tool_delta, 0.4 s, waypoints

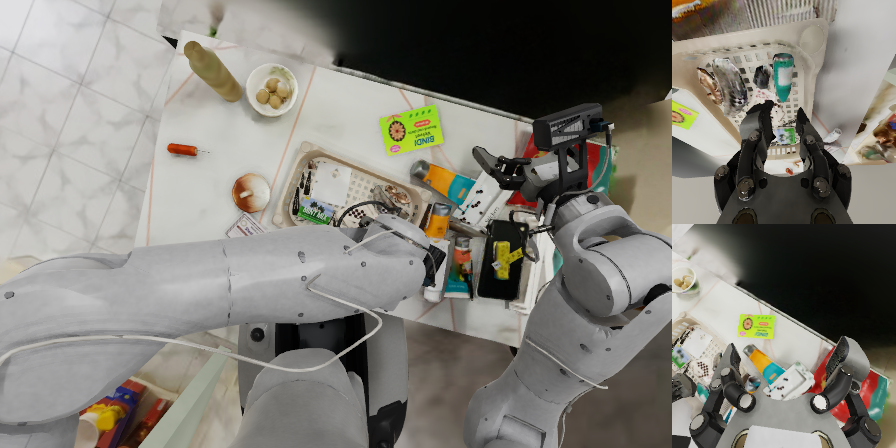R 274 530 104, -26 58 77, 95 1 31, 121. L 60 653 -73, 0 100 0, -47 0 -88, 28. Camera 705, 0 100 -7, 100 0 0

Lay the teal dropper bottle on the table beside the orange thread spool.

L500499524500500500498
